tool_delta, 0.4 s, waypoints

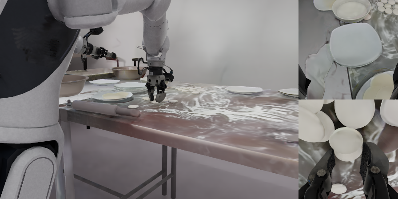R 29 245 1177, 0 100 0, 81 -1 -59, 37. L -206 59 1385, 68 29 68, 70 4 -72, 120. Camera 257, 0 20 98, 100 0 0

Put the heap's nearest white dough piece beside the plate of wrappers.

R483497496500500500497
